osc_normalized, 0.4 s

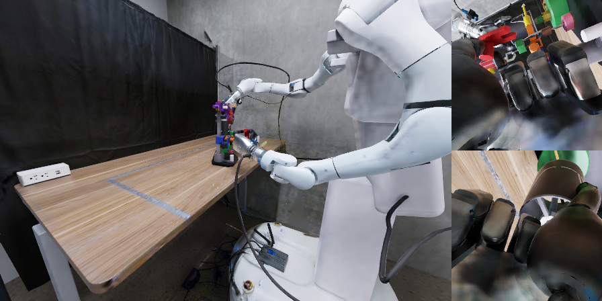R 591 -110 197, -3 4 -100, -82 -57 0, 81, tips -34 -117 246, -33 -217 245, -5 -143 145, 21 -137 143, 37 -147 131. L 351 81 186, 26 -93 26, 95 19 -26, 12, tips -39 156 227, -40 181 227, -20 155 132, 0 156 130, 15 166 116. Camera 20 779 294, 52 -82 -26, -84 -54 0

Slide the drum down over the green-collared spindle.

[0.002, -0.001, -0.043, 0.000, 0.000, 0.000, 0.21, 0.000, 0.000, 0.000, 0.000, 0.000, 0.000, 0.000, 0.000, 0.000, 0.000, 0.000, 0.000, 0.000, 0.000, 0.000, 0.000, 0.000, 0.000, 0.000, 0.000, 0.000, 1.00, 0.000, 0.000, 0.000, 0.000, 0.000, 0.000, 0.000, 0.000, 0.000, 0.000, 0.000, 0.000, 0.000, 0.000, 0.000]
